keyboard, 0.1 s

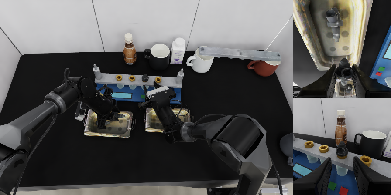R 24 654 416, -37 16 92, 93 0 38, 38. L -105 676 303, 37 93 2, 10 -6 99, 26. Camera 755, 1 87 49, 100 -2 0

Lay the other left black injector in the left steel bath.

R> a1 f1 l1 L> f3 k1 x26
